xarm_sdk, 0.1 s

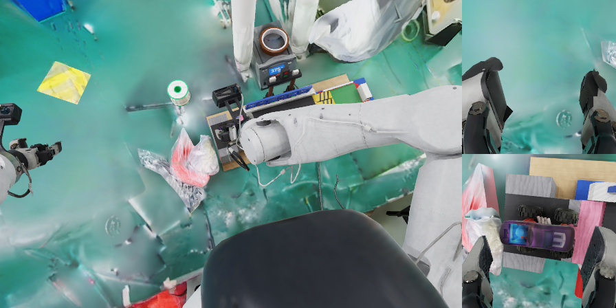R 457 -46 174, 47 21 -86, 17 -97 -15, 88. L 488 421 283, 49 -9 -87, -17 -99 1, 66. Camera 193 25 1044, 21 -5 -98, -25 -97 0
right.set_servo_cartesian([457.3, -45.7, 174.3, -170.3, -29.6, 5.0])
right.set_gripper_position(624)
left.set_servo_cartesian([488.2, 421.4, 283.4, 179.6, -29.8, -9.7])
left.set_gripper_position(468)

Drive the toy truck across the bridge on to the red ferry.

right.set_servo_cartesian([461.4, -44.5, 170.0, -170.3, -29.6, 5.0])
right.set_gripper_position(621)
left.set_servo_cartesian([488.2, 421.3, 283.2, 179.7, -29.8, -9.7])
left.set_gripper_position(466)
